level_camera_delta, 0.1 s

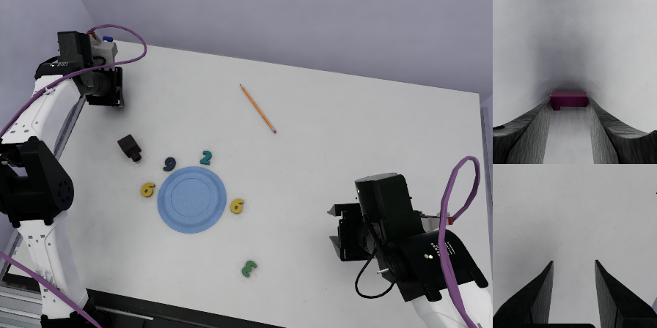R 178 613 112, 5 93 35, -7 -35 93, 45. L -364 760 485, 3 87 50, 100 0 -7, 34. Camera 779, 0 93 36, 100 0 0

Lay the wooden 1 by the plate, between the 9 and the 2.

R500500500500500500499 L501479499500500500466
